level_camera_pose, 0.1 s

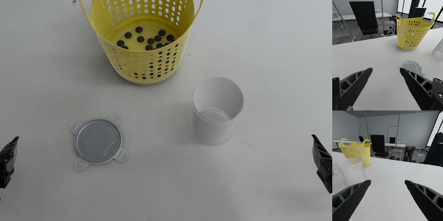R 304 671 264, -30 31 90, 95 -2 32, 82. L -300 658 254, 21 58 79, 96 2 -27, 69. Camera 809, 0 91 42, 100 0 0
R576668316470531590595498532082 L425664313521558579596502473069

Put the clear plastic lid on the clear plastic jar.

R573666319459537583588493547082 L428661314530561573593500462028
